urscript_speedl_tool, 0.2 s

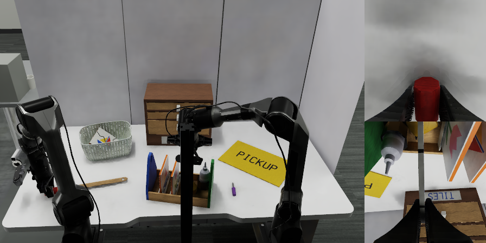R 27 683 899, 4 85 53, -100 0 8, 4. L -480 855 873, 6 100 1, -24 1 97, 25. Camera 870, 0 54 84, 100 0 0

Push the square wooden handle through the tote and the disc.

speedl(in_tool([0.000, 0.000, 0.000, 0.00, 0.00, 0.00]), a=5) # right
rq_move(255) # right
speedl(in_tool([0.000, 0.000, 0.000, -0.02, -0.01, 0.03]), a=5) # left
rq_move(255) # left
